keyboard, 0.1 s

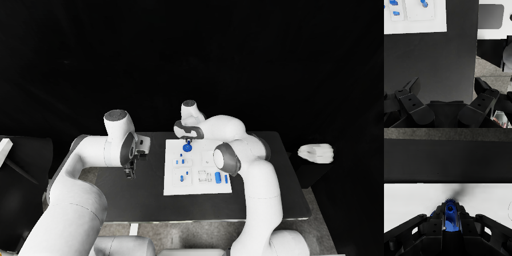R 2 1051 792, 1 100 0, 100 -1 5, 14. L -234 786 438, -1 100 -2, 1 -2 -100, 85. Camera 1093, 2 76 65, 100 -2 0

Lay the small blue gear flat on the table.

R> r5 x14
